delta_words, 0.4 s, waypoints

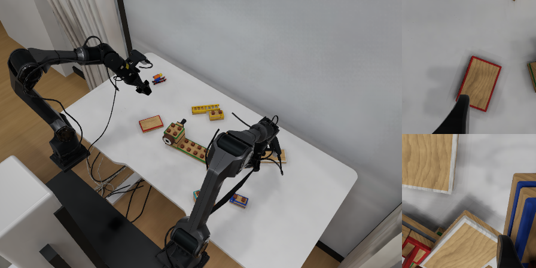R 175 1074 700, -18 98 7, 9 9 -99, 31. L -227 933 954, 38 89 25, 68 -8 -73, 85. Camera 1182, 0 79 61, 100 0 0

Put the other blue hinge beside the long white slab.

R right 21 down 64 near 29 tipnear 5 cw 15 tipleft 5 close 31 L right 0 open 1
